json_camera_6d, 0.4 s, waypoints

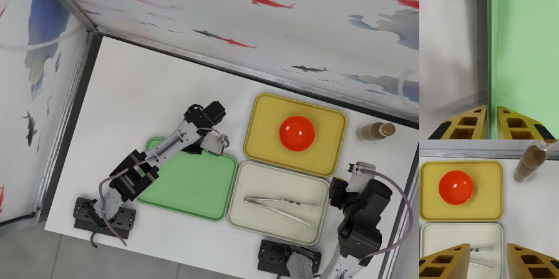R 360 115 1217, 10 -42 90, 97 24 0, 31. L -53 21 1518, -7 32 94, -24 91 -33, 7. Camera 1543, -1 -4 -100
{"right": {"position": [0.360, 0.115, 1.217], "rotation": [0.214, -0.875, -0.435, 0.972, 0.237, 0.001], "gripper": 0.031}, "left": {"position": [-0.053, 0.021, 1.518], "rotation": [0.969, 0.245, -0.015, -0.236, 0.914, -0.330], "gripper": 0.007}}

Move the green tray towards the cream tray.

{"right": {"position": [0.360, 0.115, 1.217], "rotation": [0.214, -0.875, -0.435, 0.972, 0.237, 0.001], "gripper": 0.032}, "left": {"position": [-0.055, 0.022, 1.523], "rotation": [0.971, 0.240, -0.009, -0.229, 0.912, -0.340], "gripper": 0.000}}
